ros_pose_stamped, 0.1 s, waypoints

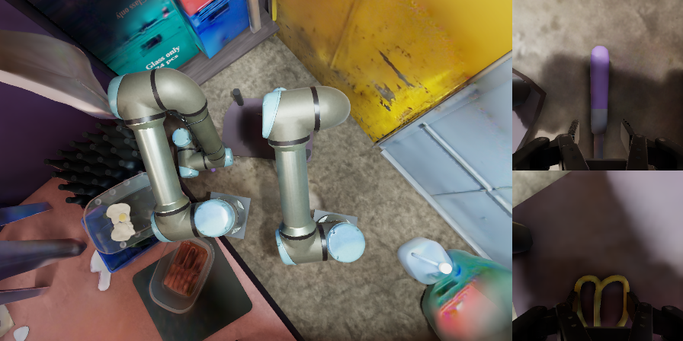R 495 75 35, 0 0 -100, -99 16 0, 60. L 273 431 45, 0 -1 -100, -57 82 -1, 55. Camera 86 10 1391, 10 10 -99, 17 -98 -9
right_pose: {position: {x: 0.4953, y: 0.0747, z: 0.0354}, orientation: {x: 0.650, y: -0.760, z: 0.001, w: 0.002}}
right_gripper: {position: 0.0603}
left_pose: {position: {x: 0.2725, y: 0.4311, z: 0.0454}, orientation: {x: 0.297, y: -0.955, z: 0.003, w: 0.000}}
left_gripper: {position: 0.0551}

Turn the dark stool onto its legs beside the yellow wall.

right_pose: {position: {x: 0.4952, y: 0.0747, z: 0.0482}, orientation: {x: 0.650, y: -0.760, z: 0.000, w: 0.002}}
right_gripper: {position: 0.0520}
left_pose: {position: {x: 0.2732, y: 0.4309, z: 0.0863}, orientation: {x: 0.296, y: -0.955, z: 0.003, w: 0.000}}
left_gripper: {position: 0.0555}
